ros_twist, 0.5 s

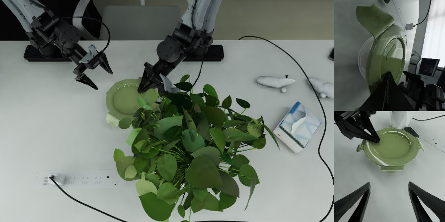R 172 -61 80, 44 65 -62, 83 -56 0, 79. L 221 83 82, 45 -70 -55, 23 -51 83, 0. Camera 692 165 834, -46 1 -89, 1 100 1

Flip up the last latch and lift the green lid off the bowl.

right_twist: {linear: {x: 0.038, y: 0.036, z: -0.021}, angular: {x: -0.01, y: 0.00, z: -0.03}}
right_gripper: {position: 0.080}
left_twist: {linear: {x: 0.000, y: 0.000, z: 0.000}, angular: {x: 0.00, y: 0.00, z: 0.00}}
left_gripper: {position: 0.000}
